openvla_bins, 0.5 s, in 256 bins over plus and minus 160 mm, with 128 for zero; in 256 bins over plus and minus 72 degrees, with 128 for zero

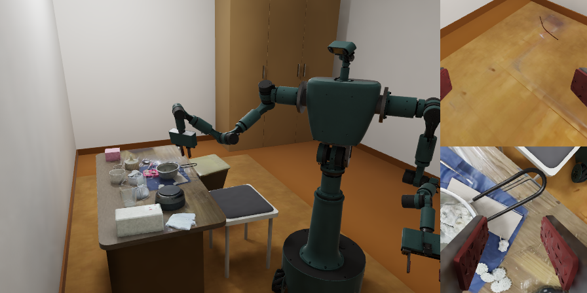R -186 45 1820, 11 86 50, 85 18 -49, 36. L 703 437 1142, -35 80 -48, -89 -13 44, 86. Base. Head -45 39. Camera 822, 0 -94 -34

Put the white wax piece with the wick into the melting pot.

128 128 128 128 128 128 108 128 128 128 128 128 128 255 145 124 131 128 128
